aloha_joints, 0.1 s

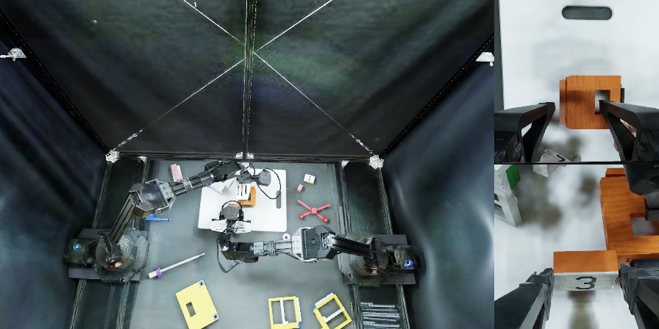R joints 0 46 -17 -62 78 118, 181 44 54, 86 -3 -50, -4 -100 0, 39. L joints 32 36 -18 -9 60 34, 261 -10 58, -2 -24 -97, -100 1 1, 55. Camera -177 10 1254, 42 -2 -91, 2 -100 3
[0.552, 0.622, -0.315, -0.155, 1.045, 0.601, 0.88, -0.007, 0.799, -0.291, -1.080, 1.359, 2.066, 0.63]

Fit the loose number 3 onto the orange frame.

[0.537, 0.636, -0.311, -0.158, 1.020, 0.608, 0.88, -0.006, 0.792, -0.295, -1.086, 1.354, 2.066, 0.00]
